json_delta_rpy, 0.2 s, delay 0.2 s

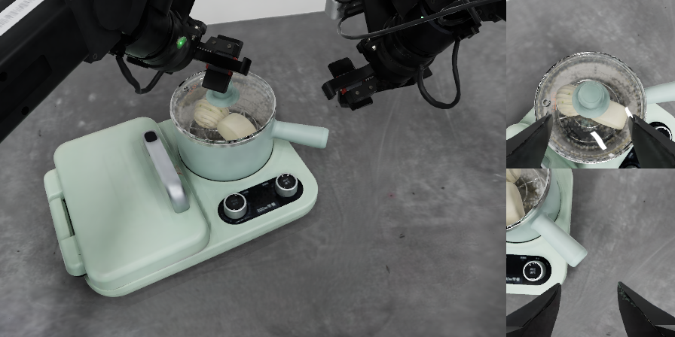R 356 -177 218, 39 14 -91, 33 -94 0, 44. L 411 14 247, 52 -37 -77, -58 -82 0, 59. Camera -41 33 620, 60 -11 -79, -18 -98 0

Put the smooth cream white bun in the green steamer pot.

{"left": {"grip": 0.65}}
